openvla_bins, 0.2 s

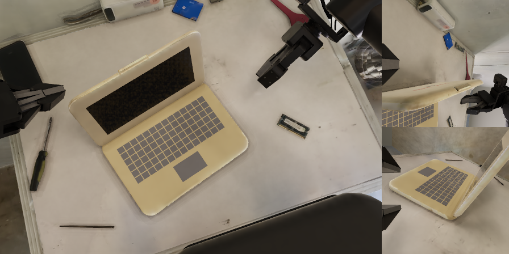R 154 -104 715, -65 67 35, 11 -37 92, 44. L -249 -61 635, 72 -32 62, 56 80 -23, 0. Camera 756, 0 -27 -96

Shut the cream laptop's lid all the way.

122 127 129 122 132 132 103 140 119 130 128 129 129 0
